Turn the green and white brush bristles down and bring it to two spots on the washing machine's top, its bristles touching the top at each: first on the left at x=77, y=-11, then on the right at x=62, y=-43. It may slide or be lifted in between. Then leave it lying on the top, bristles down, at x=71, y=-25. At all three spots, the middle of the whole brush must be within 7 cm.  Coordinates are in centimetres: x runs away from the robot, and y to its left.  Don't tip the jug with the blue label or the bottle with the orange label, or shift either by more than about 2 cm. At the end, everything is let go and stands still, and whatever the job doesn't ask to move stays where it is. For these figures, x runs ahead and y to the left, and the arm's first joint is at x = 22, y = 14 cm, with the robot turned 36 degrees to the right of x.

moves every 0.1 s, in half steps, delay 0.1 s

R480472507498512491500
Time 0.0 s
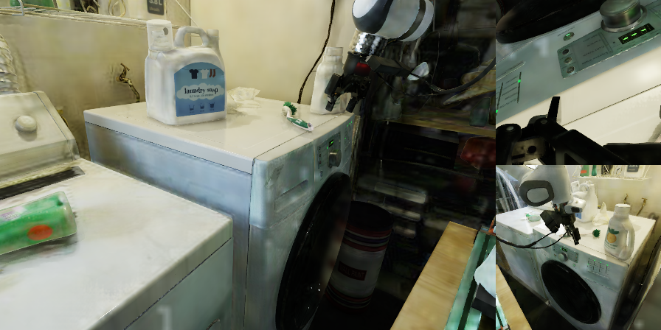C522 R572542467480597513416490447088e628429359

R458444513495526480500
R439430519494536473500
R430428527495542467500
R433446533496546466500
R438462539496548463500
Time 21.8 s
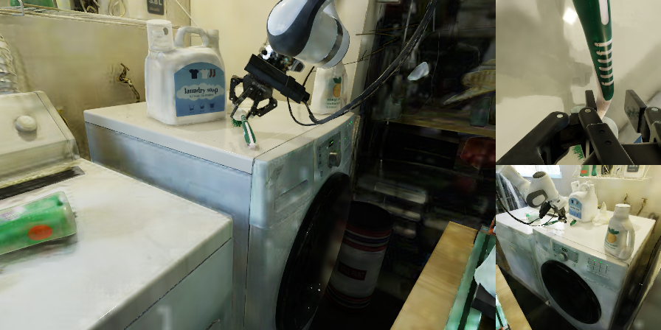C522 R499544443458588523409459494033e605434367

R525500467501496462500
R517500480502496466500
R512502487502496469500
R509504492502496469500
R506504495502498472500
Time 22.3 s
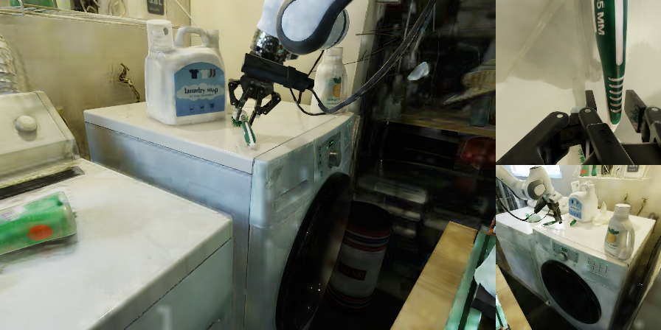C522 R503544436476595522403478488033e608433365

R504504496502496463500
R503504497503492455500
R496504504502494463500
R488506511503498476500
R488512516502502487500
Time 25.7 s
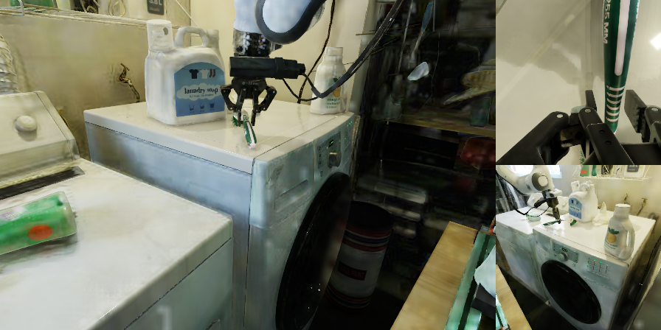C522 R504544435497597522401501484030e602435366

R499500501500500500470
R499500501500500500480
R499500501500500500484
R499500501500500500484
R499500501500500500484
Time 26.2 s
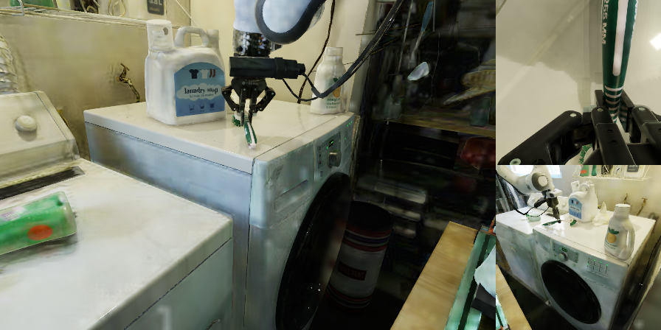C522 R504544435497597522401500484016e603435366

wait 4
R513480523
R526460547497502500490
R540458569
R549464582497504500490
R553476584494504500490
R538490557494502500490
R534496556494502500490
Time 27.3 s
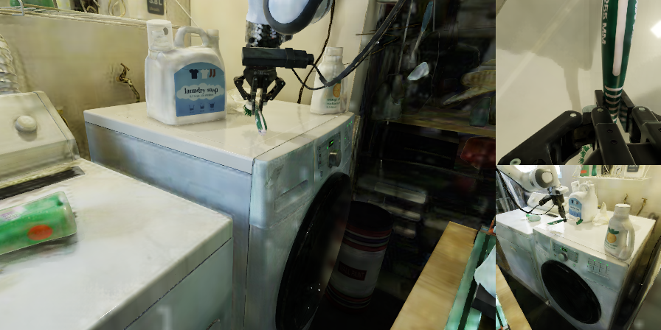C522 R513539450498597523401501487016e605434368

R533498559494502500490
R539500570493502501490
R529500560494500500490
R529504565494500500490
R529506571494502500490
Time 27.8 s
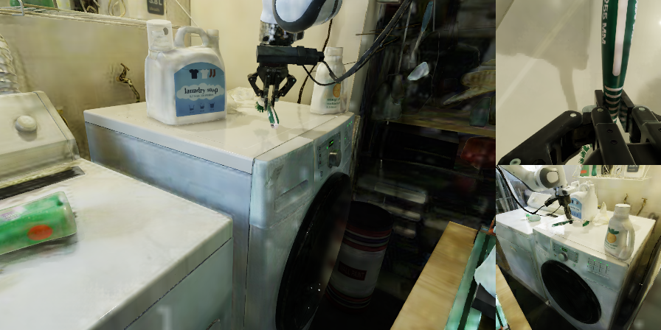C522 R521538460499597523401501490016e606435370

R534506580494502500490
R525506567
R527506570496502501490
R529506571
R534504580494502503490
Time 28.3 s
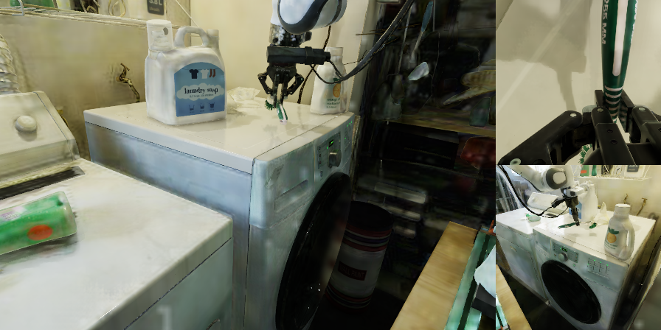C522 R529538472499597522400501492016e605436373

R525504567
R526506571496502501490
R527510575
R532512584494502500490
R524510569
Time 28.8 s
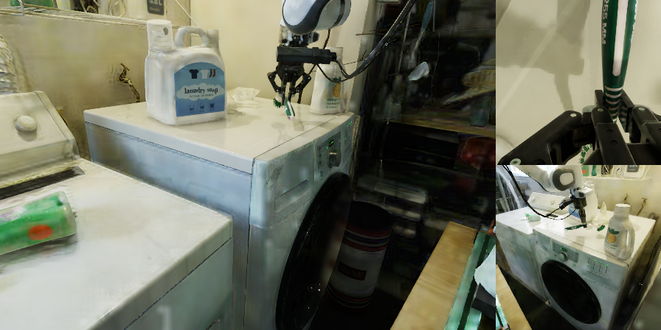C522 R536538485500598522400501495016e604438378

R523514568
R519516561496500501490
R517516558
R517516555496500501490
R513514547
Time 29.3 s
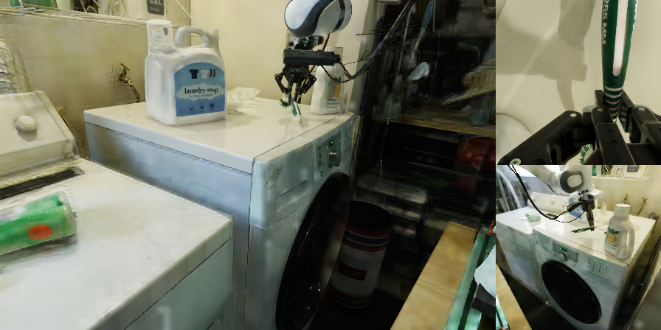C522 R542540495500598521400501497016e602440383

R508516539496500501490
R503518530
R500520524494500503490
R499520523494498503490
R502520523
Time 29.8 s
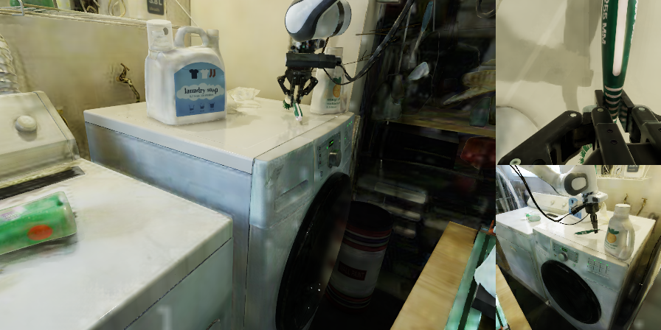C522 R544542499501598521400501498016e600442386

R502520523
R500516521
R498512518
R495508515
R494508514
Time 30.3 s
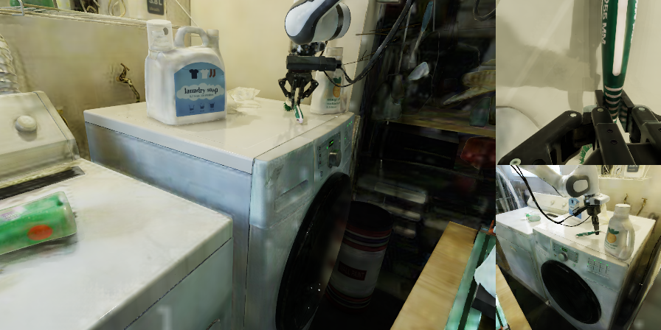C522 R546544500501598520400502498016e600443387

R495508512
R497508511
R498508507
R497506503
R499506499
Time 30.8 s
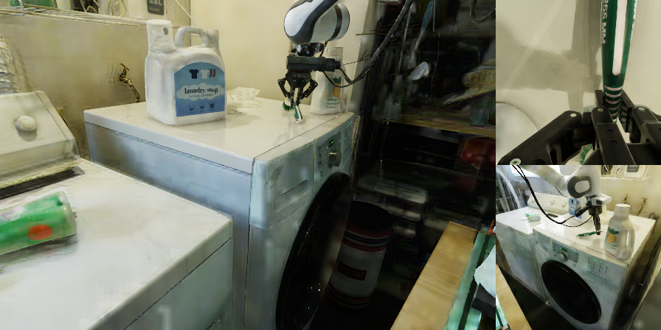C522 R545544502499598519400500497016e599444388

R499504496
R500504494
R500504494
R487482477
R474458459
R460458437
R449456419
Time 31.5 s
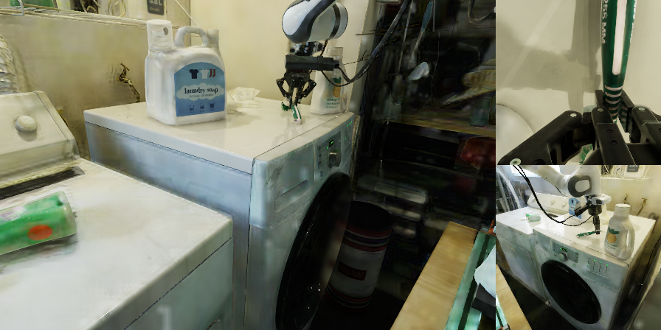C522 R542544499499598517400500496016e599444387

R450462411503504500490
R456470405504506499490
R462474403506506497490
R466476405506506497490
R468480410506504497490
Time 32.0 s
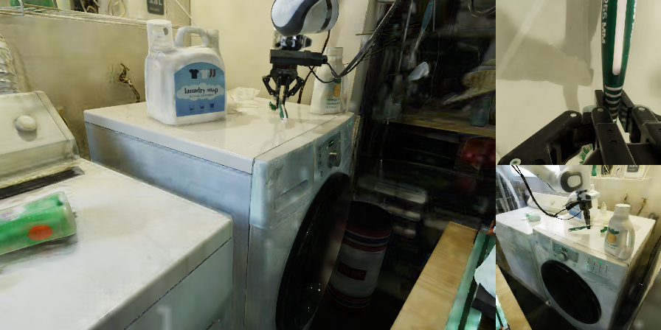C522 R529542484499599516400500496016e598442382

R473484419506504497490
R481486431504504499490
R489486443506504500490
R494486454507504499490
R502482469507504499490
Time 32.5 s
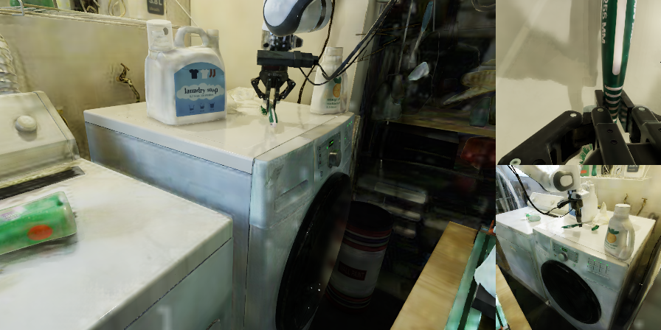C522 R522543473500599515400501496016e598440378

R504486475508504500490
R507490481508504500490
R507494483508504500490
R504496483508504500490
R502498482507504502490
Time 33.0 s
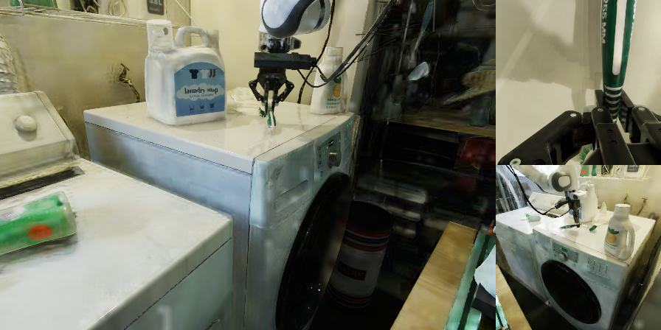C522 R521544470501599515400502497016e598440377

R501504480507502502490
R500504482507502502490
R502500485507502502490
R502500485507502502490
R504500486507502502490
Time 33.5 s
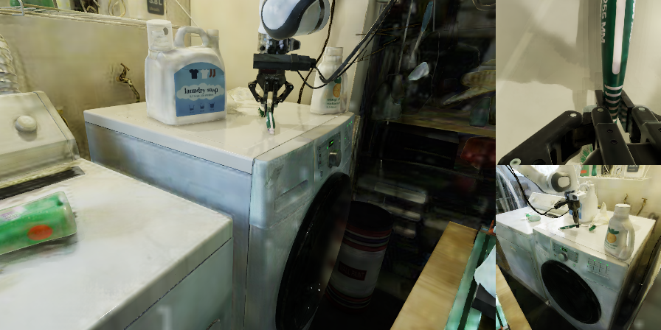C522 R521544469501599515400502497016e598439377

R504500486507502502490
R504500486507502502490
R504500486507502502490
R505500488
R507500493
R507500499
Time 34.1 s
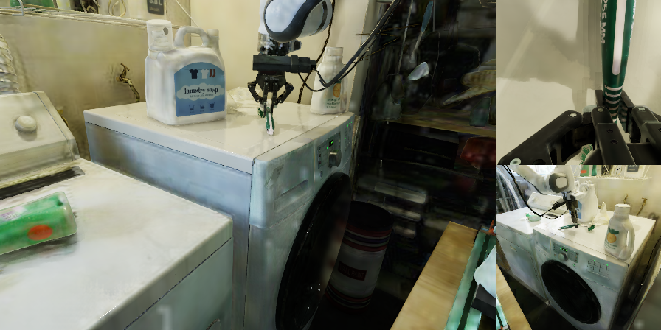C522 R521544467500598519400500498016e599438375

R507500505
R504500507
R504498507500500500534
R503498506500500500534
R501486504500500500534
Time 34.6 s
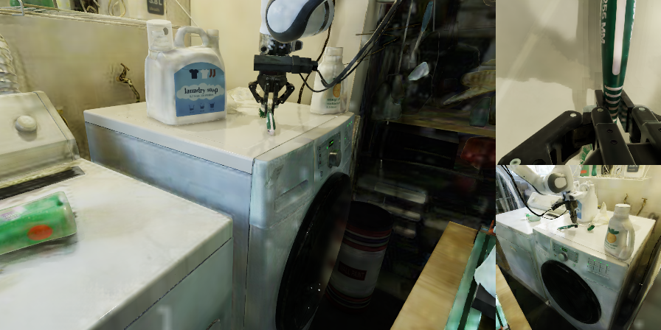C522 R522545467500598519400501498025e600438375

R497472503500500500525
R492432494500500500516
R492396485500498500507
R494360478
R496338474
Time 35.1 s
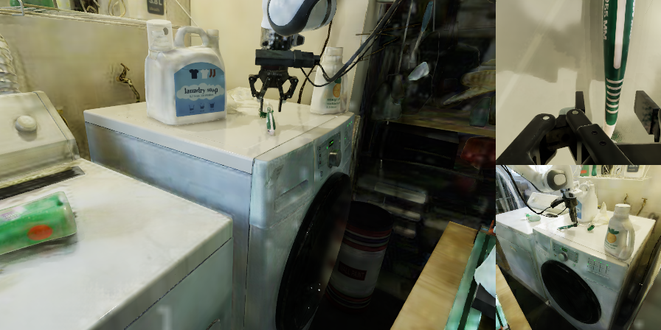C522 R522537466500598519400500498050e603436373

R497356476
R498382480
R496428487
R495462494
R493482498
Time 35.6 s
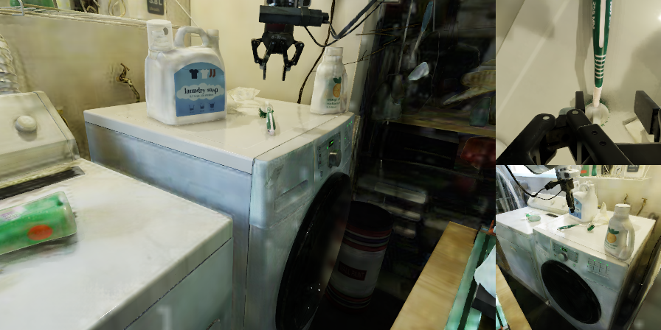C522 R522518462499598519400499498050e609433368

R493488501
R491488502
R491490502
R493496504
R496500504
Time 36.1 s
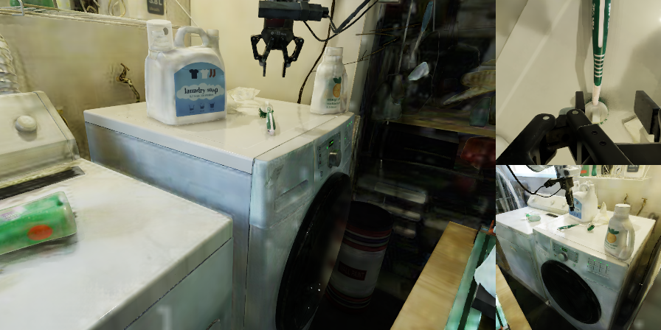C522 R522516462500598519400501498050e609433368

R498502504
hold
hold
hold
hold
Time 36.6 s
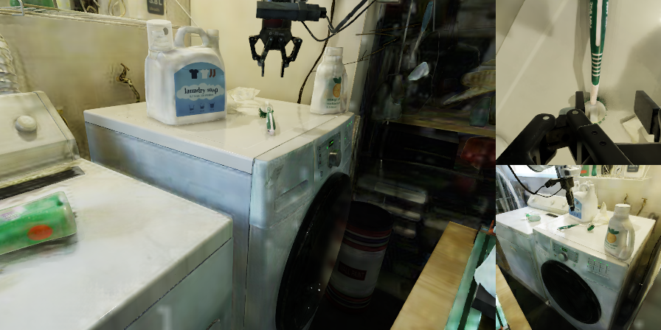C522 R521516462500598519400501498050e608434369

hold
hold
hold
hold
hold
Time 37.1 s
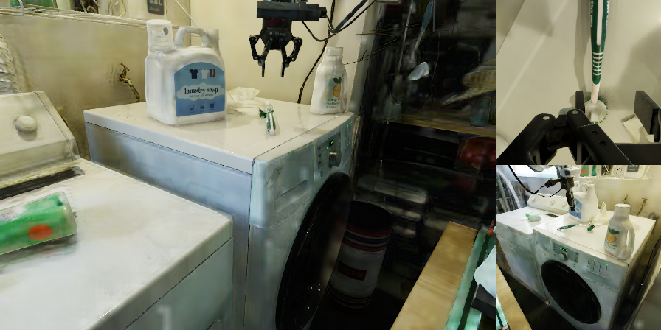C522 R521516463500598519400501498050e608434369

hold
hold
hold
hold
hold
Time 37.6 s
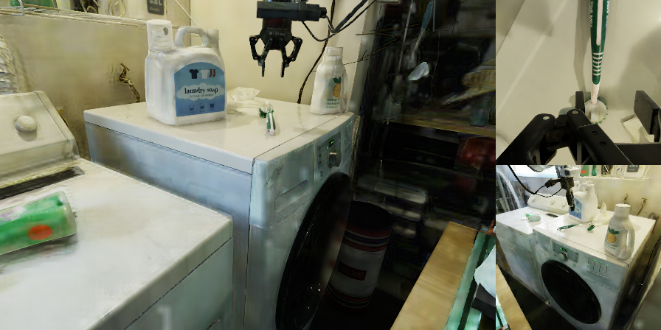C522 R521516463500598519400501498050e608434369

hold
hold
hold
hold
hold
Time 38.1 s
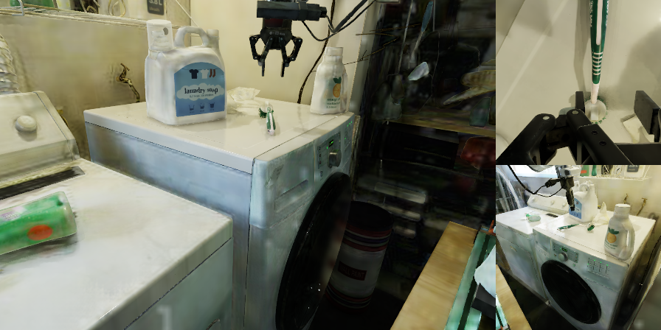C522 R521516463500598519400501498050e608434369

done
